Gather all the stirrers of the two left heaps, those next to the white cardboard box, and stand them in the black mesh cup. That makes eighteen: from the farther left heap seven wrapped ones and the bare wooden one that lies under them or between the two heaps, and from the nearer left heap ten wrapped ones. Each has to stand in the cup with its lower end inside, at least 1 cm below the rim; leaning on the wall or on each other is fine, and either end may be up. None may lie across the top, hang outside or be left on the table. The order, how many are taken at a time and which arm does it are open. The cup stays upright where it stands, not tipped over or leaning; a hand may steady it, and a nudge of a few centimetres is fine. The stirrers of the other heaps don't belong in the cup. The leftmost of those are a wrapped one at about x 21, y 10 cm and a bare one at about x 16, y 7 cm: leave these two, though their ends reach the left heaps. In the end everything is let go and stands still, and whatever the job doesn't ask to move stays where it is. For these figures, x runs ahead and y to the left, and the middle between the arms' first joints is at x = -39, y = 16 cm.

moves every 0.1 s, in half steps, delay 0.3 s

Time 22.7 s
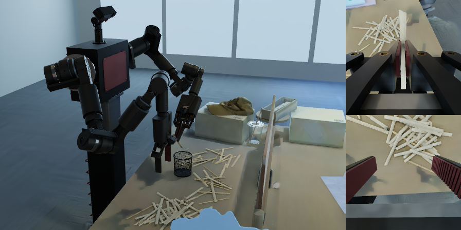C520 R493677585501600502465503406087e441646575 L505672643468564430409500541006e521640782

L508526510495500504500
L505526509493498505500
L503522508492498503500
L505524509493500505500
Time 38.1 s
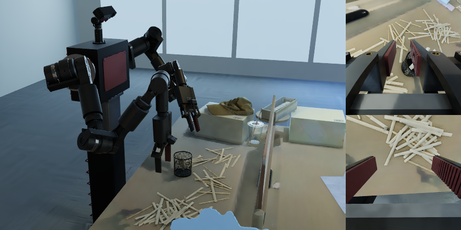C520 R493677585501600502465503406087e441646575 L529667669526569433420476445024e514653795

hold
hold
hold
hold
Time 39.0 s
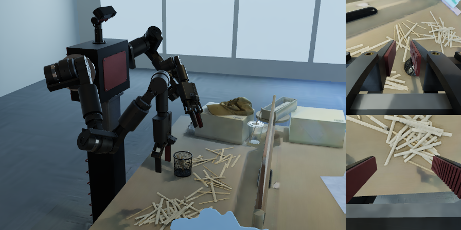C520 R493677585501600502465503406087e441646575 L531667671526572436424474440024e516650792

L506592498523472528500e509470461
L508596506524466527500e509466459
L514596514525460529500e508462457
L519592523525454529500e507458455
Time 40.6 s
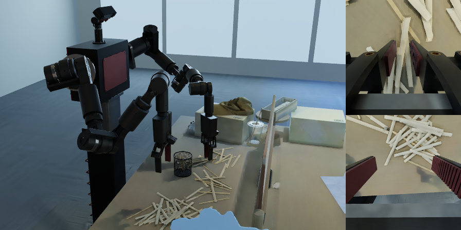C520 R493677585501600502465503406087e441646575 L546715689501600501553500415024e518623764

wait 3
L500502500
L500504500500496500500
L500504500
L499506498500496500500
L497506499
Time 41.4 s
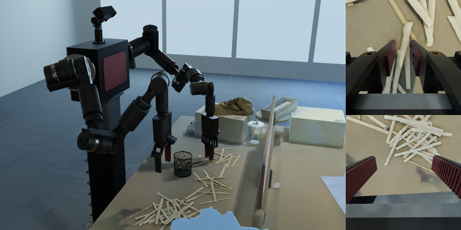C520 R493677585501600502465503406087e441646575 L547715689502600501555500417024e518622763

hold
L500504500
L500504500e506490500
L500504500e507490502
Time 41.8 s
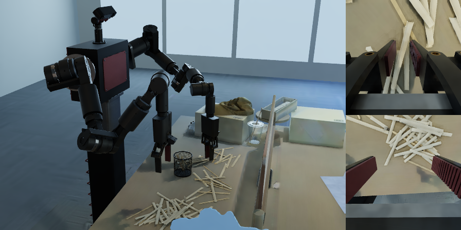C520 R493677585501600502465503406087e441646575 L547716689502600501557500418024e518621763

L503504501
L503506501
L500506500
L500506500
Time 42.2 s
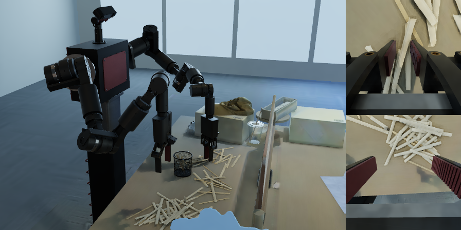C520 R493677585501600502465503406087e441646575 L546717689501600501557500418024e518621763

L500504500
L500504500
L500504500
L500504500
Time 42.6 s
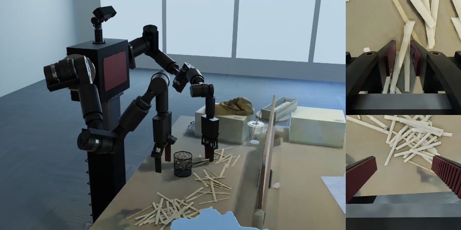C520 R493677585501600502465503406087e441646575 L547718689502600501558500418025e518621763

L500506500
L500506500e504490499
L500500500
L500500500
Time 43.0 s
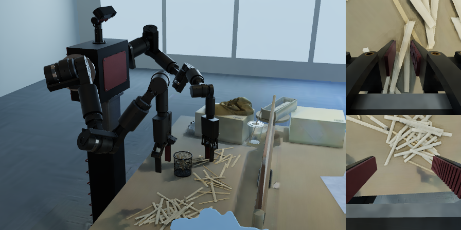C520 R493677585501600502465503406087e441646575 L547718688502600501557500418025e518620763

L497500499
L498498501
hold
L501502502
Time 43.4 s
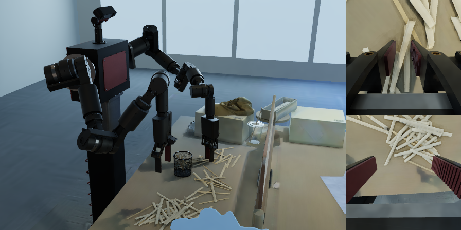C520 R493677585501600502465503406087e441646575 L547718688502600501557499418025e519619763

L503502503
L505500502
L505500502
L503502503
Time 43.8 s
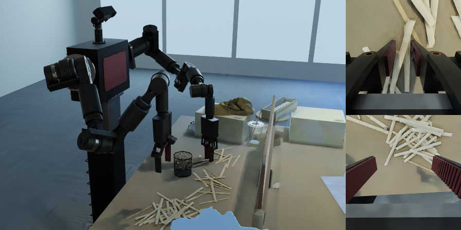C520 R493677585501600502465503406087e441646575 L547718688502600500557499418025e519620763

L503502503
L506502504
L505500502
L503500503
L504502505500498500495
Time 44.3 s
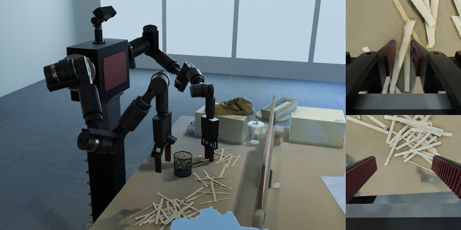C520 R493677585501600502465503406087e441646575 L547718688501600500557499418025e519620763

L503502501501500502495e504488499
L503502501500500500492e503486497
L505500502499498498492
L501502504500500500492
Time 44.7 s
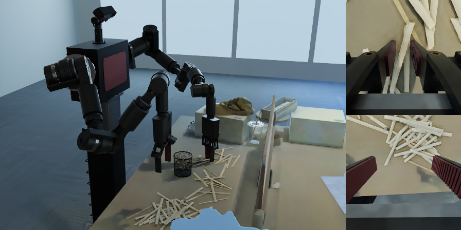C520 R493677585501600502465503406087e441646575 L548718688501600500557500418021e520619764

L501504502502500499494
L501504502502500499495
L501502502500500500495
L501502504500500500495
